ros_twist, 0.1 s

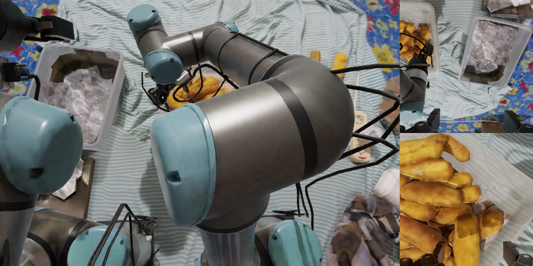R 447 54 94, -20 -19 -96, -68 73 -1, 80. L 373 273 490, 50 2 -86, -3 100 0, 88. Camera 35 12 908, 34 -3 -94, -3 -100 2

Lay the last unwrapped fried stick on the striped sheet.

right_twist: {linear: {x: -0.023, y: -0.030, z: -0.091}, angular: {x: 0.00, y: 0.00, z: 0.00}}
right_gripper: {position: 0.058}
left_twist: {linear: {x: 0.000, y: 0.000, z: 0.000}, angular: {x: 0.00, y: 0.00, z: 0.00}}
left_gripper: {position: 0.088}
